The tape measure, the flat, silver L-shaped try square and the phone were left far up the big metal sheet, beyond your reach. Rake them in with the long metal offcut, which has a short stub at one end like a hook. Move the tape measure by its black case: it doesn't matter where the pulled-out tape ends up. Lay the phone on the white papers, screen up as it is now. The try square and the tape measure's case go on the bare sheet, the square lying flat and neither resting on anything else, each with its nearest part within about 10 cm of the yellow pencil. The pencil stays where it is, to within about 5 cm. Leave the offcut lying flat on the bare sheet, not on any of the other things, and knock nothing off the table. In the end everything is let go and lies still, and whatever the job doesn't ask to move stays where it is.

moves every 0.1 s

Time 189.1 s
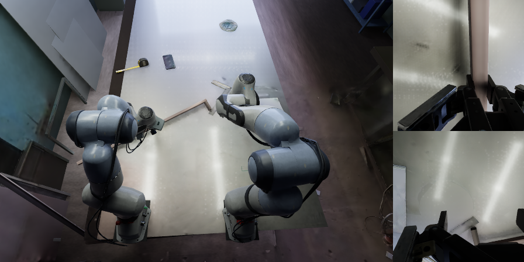C560 R550749420495599513406500466088e566639303 L429797425488594532455466583020e424651338

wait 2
L499501502
L499501502
L499501502
R500504508499502500500 L499501504496500497490
R500504508 L498500505494500495490
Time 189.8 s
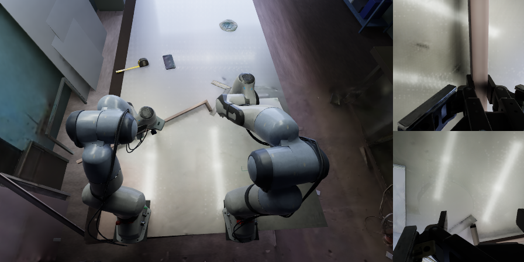C560 R549750421495599513406500466088e566639304 L429797425488594530457467584020e423651337

R500509517498505499500 L498499507489501490490
R500515527496509499500 L496498508485501485490
R500520537495513499500 L496496510483501482490
R500525544495516499500 L497495522486497481490
R501527547494517499500 L500498534489492482490
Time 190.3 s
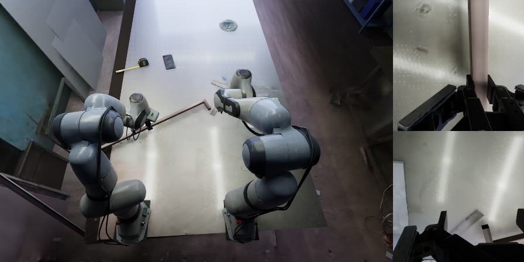C560 R549754431496599511403499475088e563641315 L425794427500599511454490588020e412651338

R502526545494516499500 L505503548494486485490
R503523541495515499500 L511508556498483487490
R503518534495513499500 L513510556500482489490
R503515531495513499500 L512511557502480490490
R503514530495513499500 L510510557503478491490
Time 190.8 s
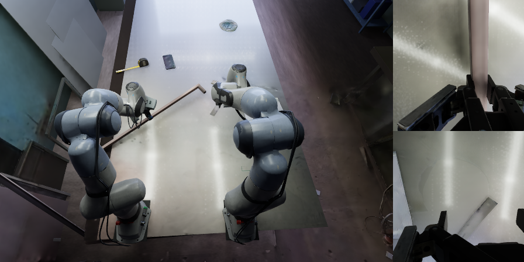C560 R548763445498600508401498489088e559647333 L425794443507599510440496580020e408657345

R503512528495513499500 L507509554503479492490
R503514529495513499500 L506508556504479492490
R503515530496514499500 L505508557505478491490
R504514528496513499500 L505508553506479491490
R504515530496513499500 L504509555508479491490
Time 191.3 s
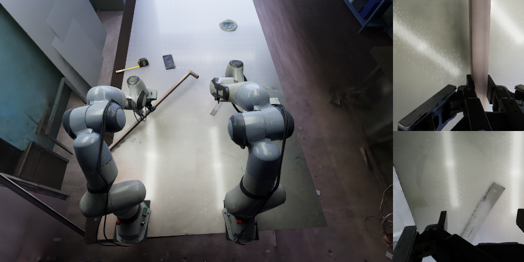C560 R548768456499600505400499502088e556653344 L425793459508598516424495565020e408664353

R504516532496514499500 L504510558510478491490
R504514529496513499500 L504510552510481491490
R503515531496513499500 L503510554512480491490
R503516533496514499500 L502510556513479491490
R504513529497512499500 L501510549512481492490
